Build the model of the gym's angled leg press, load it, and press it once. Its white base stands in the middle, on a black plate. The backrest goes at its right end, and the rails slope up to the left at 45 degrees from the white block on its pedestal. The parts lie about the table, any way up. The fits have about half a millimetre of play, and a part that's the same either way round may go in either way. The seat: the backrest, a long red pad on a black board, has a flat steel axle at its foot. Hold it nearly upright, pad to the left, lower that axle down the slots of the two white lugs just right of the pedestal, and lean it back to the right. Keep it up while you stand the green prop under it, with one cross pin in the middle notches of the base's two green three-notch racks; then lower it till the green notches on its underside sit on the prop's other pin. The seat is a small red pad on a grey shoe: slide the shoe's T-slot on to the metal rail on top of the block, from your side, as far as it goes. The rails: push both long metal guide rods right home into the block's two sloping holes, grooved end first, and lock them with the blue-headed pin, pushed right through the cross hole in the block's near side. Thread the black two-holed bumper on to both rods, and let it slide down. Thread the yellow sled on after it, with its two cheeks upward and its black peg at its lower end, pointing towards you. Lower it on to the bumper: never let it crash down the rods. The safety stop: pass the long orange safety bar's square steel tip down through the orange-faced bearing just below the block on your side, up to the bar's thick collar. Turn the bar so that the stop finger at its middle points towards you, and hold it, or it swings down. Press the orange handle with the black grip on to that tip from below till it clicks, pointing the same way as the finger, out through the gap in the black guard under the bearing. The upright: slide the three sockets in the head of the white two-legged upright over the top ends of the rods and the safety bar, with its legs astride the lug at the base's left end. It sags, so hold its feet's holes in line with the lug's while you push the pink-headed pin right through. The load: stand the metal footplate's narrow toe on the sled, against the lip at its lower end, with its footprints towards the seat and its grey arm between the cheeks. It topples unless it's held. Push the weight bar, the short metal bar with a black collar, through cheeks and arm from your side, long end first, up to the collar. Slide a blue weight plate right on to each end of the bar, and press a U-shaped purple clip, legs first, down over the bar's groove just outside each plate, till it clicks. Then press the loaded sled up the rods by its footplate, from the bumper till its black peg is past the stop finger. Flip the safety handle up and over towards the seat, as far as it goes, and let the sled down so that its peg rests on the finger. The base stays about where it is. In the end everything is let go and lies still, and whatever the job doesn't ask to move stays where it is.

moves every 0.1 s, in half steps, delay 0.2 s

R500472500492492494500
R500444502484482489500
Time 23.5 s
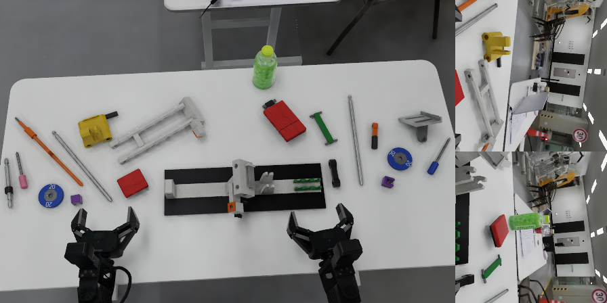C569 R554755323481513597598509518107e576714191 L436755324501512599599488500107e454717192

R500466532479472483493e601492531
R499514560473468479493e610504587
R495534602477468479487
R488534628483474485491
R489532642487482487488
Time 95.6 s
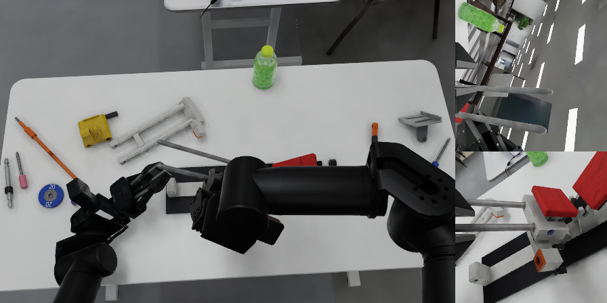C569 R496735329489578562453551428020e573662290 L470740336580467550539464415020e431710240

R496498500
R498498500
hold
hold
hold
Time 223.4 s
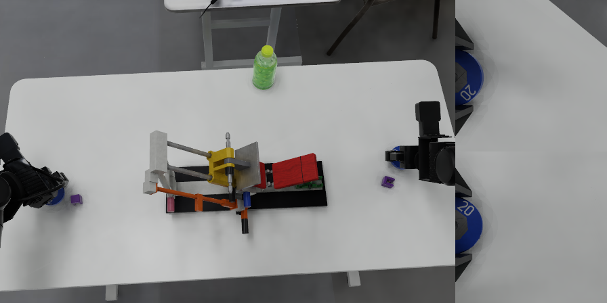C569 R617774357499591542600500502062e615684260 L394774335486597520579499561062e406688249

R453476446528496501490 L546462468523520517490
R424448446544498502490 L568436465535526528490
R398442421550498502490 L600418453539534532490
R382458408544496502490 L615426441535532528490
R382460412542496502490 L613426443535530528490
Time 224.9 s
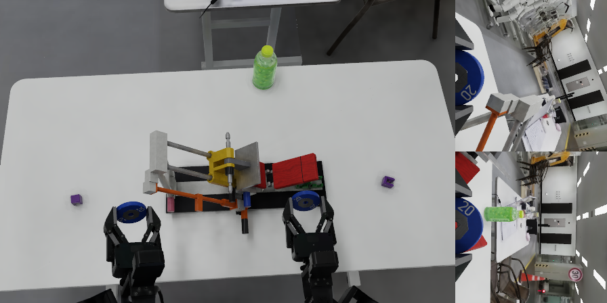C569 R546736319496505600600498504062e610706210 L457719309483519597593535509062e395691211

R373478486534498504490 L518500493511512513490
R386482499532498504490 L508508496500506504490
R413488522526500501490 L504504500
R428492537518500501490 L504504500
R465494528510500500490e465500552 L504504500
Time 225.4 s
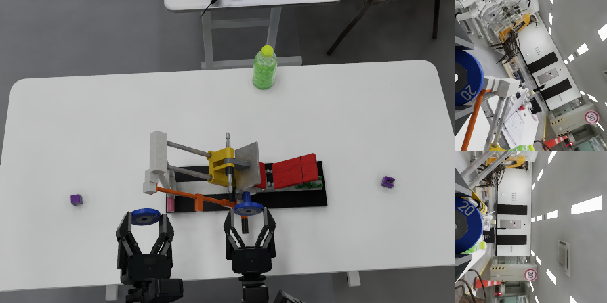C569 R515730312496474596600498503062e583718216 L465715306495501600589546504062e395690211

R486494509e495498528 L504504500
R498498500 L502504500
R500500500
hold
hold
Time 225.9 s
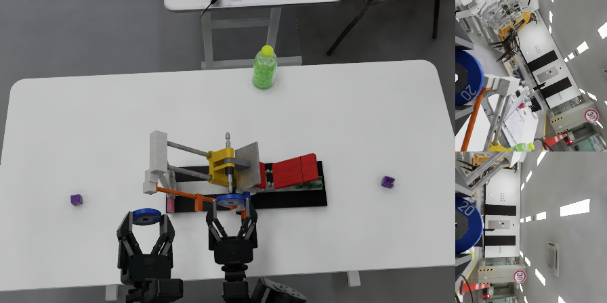C569 R506729317496466594600498503062e574718225 L466715306496502600589546503062e395690211

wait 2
R500498508
R499498514498500500490
R499498512
R500498510e509496522
R499498512e509496528
R495496514
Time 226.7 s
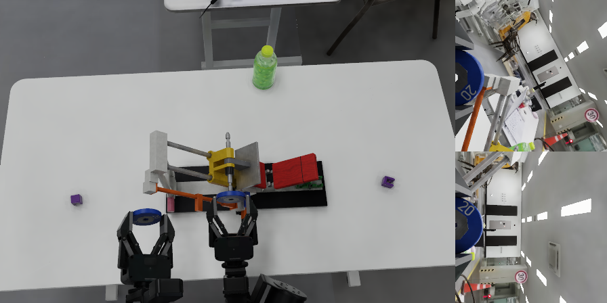C569 R507729319497467594600499503062e574718227 L466715306496502600589546502062e395690211

R497500512
R499502512
R497500512
R498498508e503496518
R500498504e505496516
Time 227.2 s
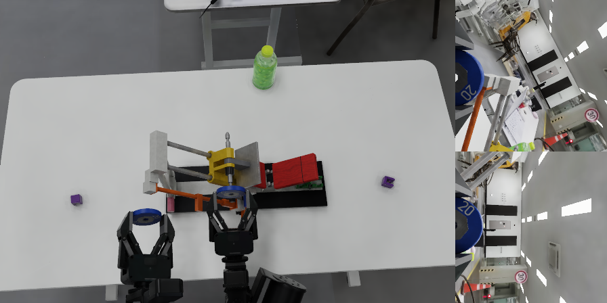C569 R506729321496467594600498504062e575718231 L466715306496502600589546502062e395690211

hold
hold
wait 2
R500500510
R499500520
R499500524
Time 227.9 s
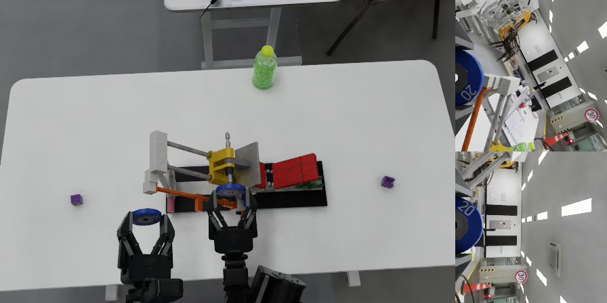C569 R506729323496467594600498504062e575717233 L466715306496502600589546502062e395690211

R499498522
R499500518e499494526
R499500516e501492528
R497498516
R499500512
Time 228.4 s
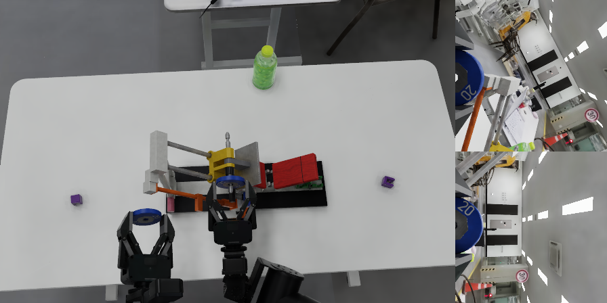C569 R506729327497467594600499503062e574716237 L466715306496502600589546502062e395690211

R500500510
R499500512
R500500508
R500500504e501496512
Re501496512
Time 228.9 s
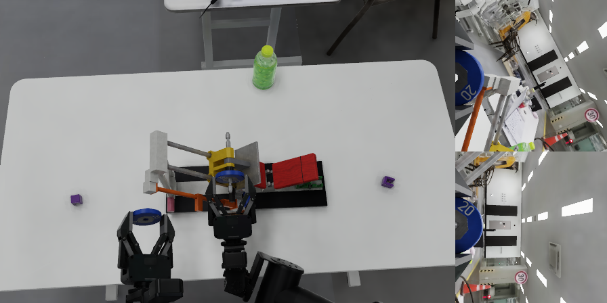C569 R506729330496467594600498504062e573715240 L466715306496502600589546502062e395690211

hold
hold
hold
hold
R502500502500500500514
R500500500500500500512
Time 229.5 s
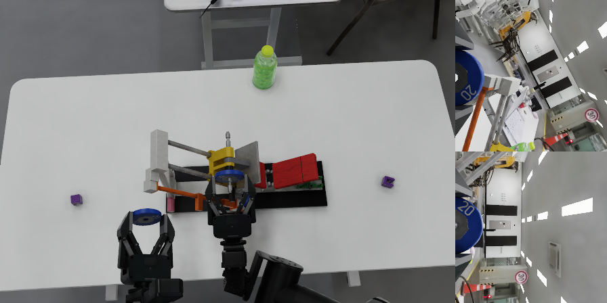C569 R506728330496467594600499504062e573715241 L466715306496502600589546502062e395690211

R500500500500500500510
hold
hold
hold
R501492486 L506464510508500504490
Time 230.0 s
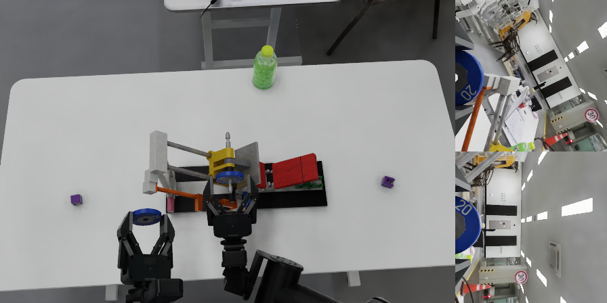C569 R506728330496466594600498504072e573715241 L466715306496502600589546502062e395690211

R501484474 L509428520516500509490
R500470454 L526408551527500511490
R501462442 L534414576533500514490
R512472449500482498500 L546434586531500514490
R524484459500466496500 L550446586529498515490
R527484481502454494492 L559468567525500513490
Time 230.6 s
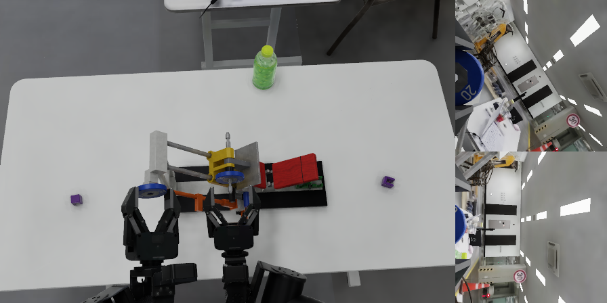C569 R506722322494466594600498506072e582714237 L471700317497484599584554511062e399695219

R512472493502444494492 L562482547522500509490
R508456508504438490484 L541498522510500504490
R503446516506434490488 L516498507
R497436524506434490482
R493432530506434490488
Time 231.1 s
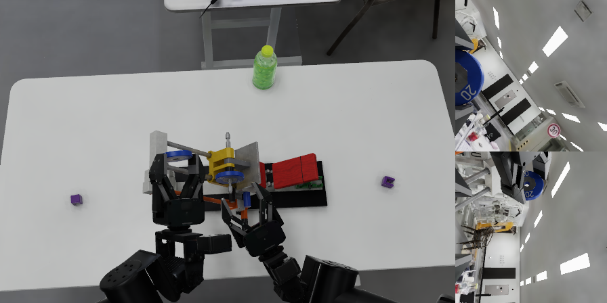C569 R509716319449468580585492551060e604705241 L482695329499468595579558521062e411703231

R486428531506434490482
R484432533506434490488
R480434531506434490486
R476436531506436492492
R471446525506442492495
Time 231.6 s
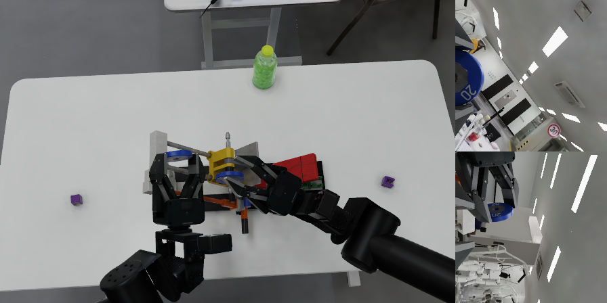C569 R506702324410472533538485591035e612691257 L482695329499468595578558521062e411703231

R467456518506448492500
R461468510504460494500
R454472506504472496500
R470486501502486498500
R488492501
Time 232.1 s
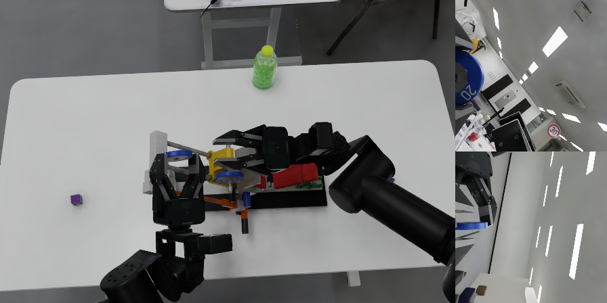C569 R498692328403478488492481598029e601685271 L482695329499468595579558521062e411703231

hold
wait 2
R476494497
R458490494
R455488488
R465492488
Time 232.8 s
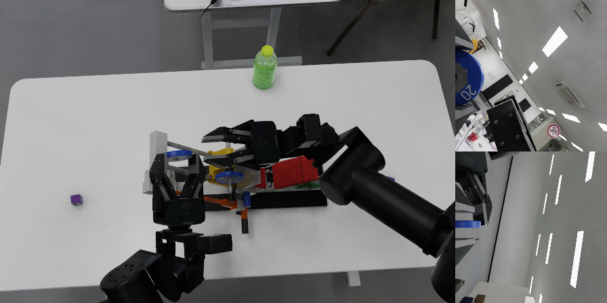C569 R494690328403479485489481598029e597684274 L482695329499468595579558521062e411703231

R470494491502498502500
R474496493
R480498495
R484498497
R484498497
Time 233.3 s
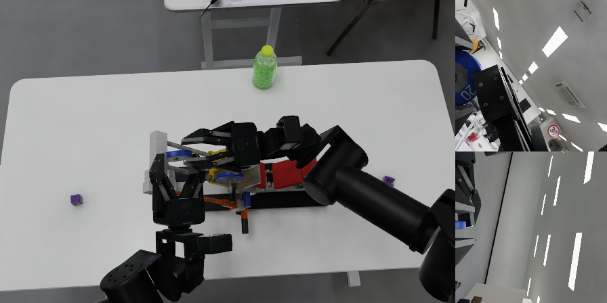C569 R485688326404478484488480597029e593685276 L482695329499468595579558521062e411703231

R484498495
R484498495
R488500495
R492500496500500500471
R498502496500500498471
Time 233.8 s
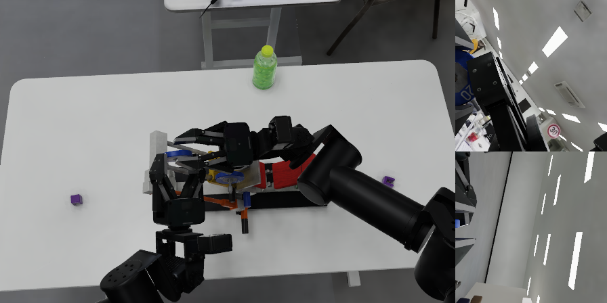C569 R481687326404478484489480597029e591685276 L482695329499468595579558521062e411703231

R498502496500500498482
R500500500500500500491
R500502500500500500491
R500502500500500500491
hold
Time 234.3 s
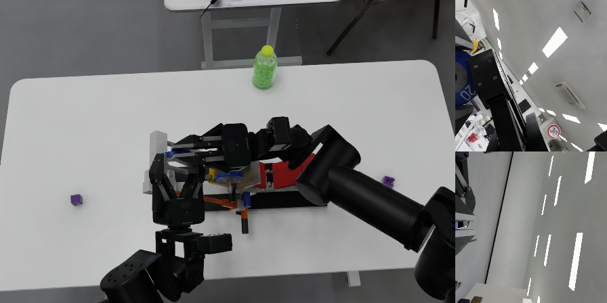C569 R481687325404478484489479597010e591684277 L482694329499468595578558521062e411703231

hold
hold
hold
L502500500500500500514
L500500500500500500512
L500500500500500500511
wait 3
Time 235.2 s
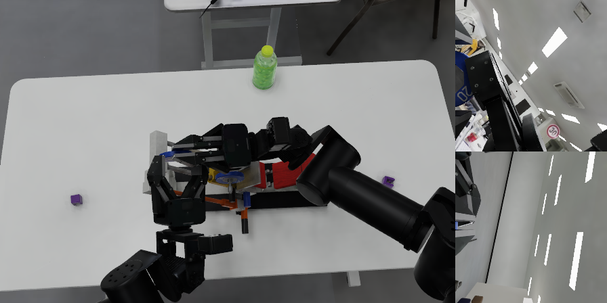C569 R481687326404478485489480597010e591685277 L482694329499467594579558521073e411703231

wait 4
L499506486
L499510472
L502518448
L503522434
R507516522497504484491 L527532431494502498500
R516534543493508470491 L551536436490502496500
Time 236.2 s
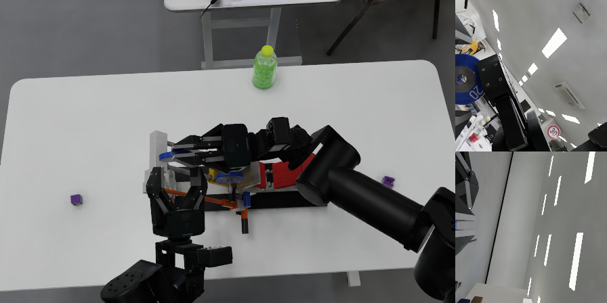C569 R481687325404478484489480597010e591684277 L482697322498467594578558522073e411704228

R531550568494508466491 L576550454486500491480
R534560578494508468491 L590562470482500489480
R536572592494510468491 L586588494477500489468
R537576596494508468491 L576606508475502487479
R539582596494508468491 L549602530475500487479
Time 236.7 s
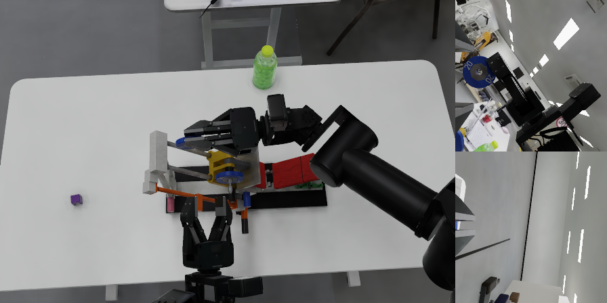C569 R486698339401502490490488599010e591679280 L497710312498479598581557515054e420710224

R541582596494510468491 L530594543475500489488
R540578580494510466491 L513554563482500493493
R537572566492510464491 L503524570488500495500
R527548517493510470491 L500500548
R517528475495508478491 L501496518
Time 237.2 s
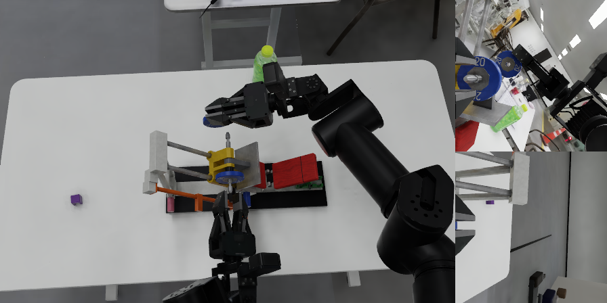C569 R495716358404527494493496600010e574676285 L506731319497499600586552503029e432715226

R520516463497502486491e620486494 L506498502
R511508473498498494491e554494495 L506500500
R500502490 L504500500
R504504498
R504504500
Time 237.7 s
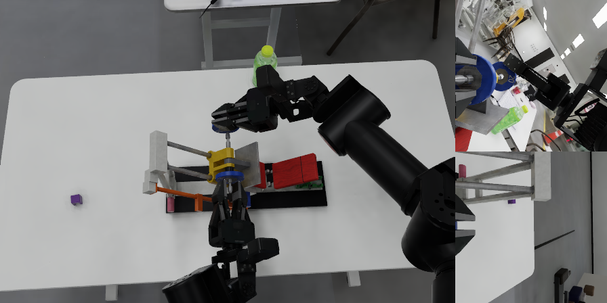C569 R498723358409541497497500600010e583673285 L506731325497500600586550503029e434715229

R506504500
R506504500
R504504500
hold
hold
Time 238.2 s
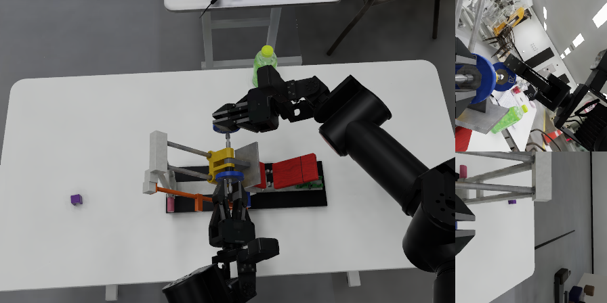C569 R499723358409541497497500600010e583673285 L506731325497500600586550503029e434715229

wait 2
R500500494 L500500504
R499500486 L500498508
R501502486 L500498508
R503502488 L500500508
R502500490 L500502510
R503500488 L500500508
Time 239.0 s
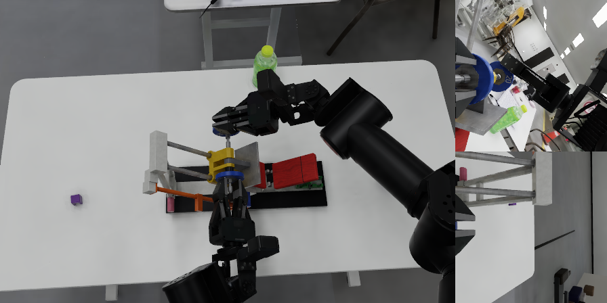C569 R498723356409541498497500600010e586673285 L506731326497500600587550502029e434715230

R501500488 L498500504
R501500488
R501502486
R500502490
R500502494
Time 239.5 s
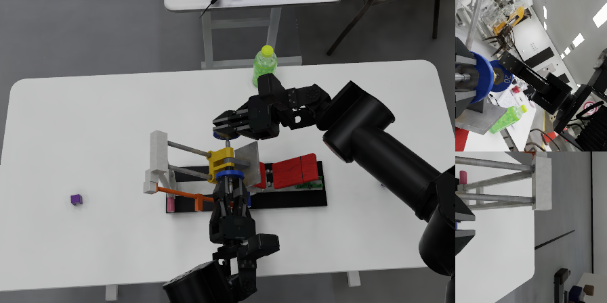C569 R499723354409541498497500600010e589672284 L506731327497500600587550502029e434715230

hold
hold
R501502488
R501502478
R501502474
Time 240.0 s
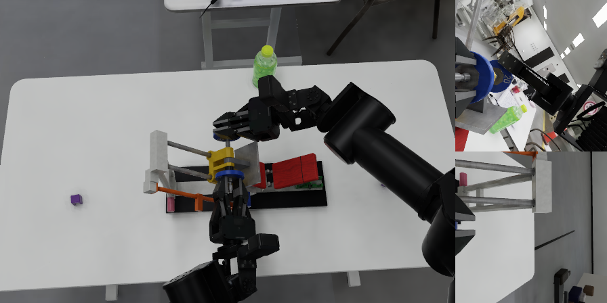C569 R499723353409541498497500600010e590672284 L506731327497500600587550502029e434715230

R499502476
R499500480
R499502480
R501502482
R501502486
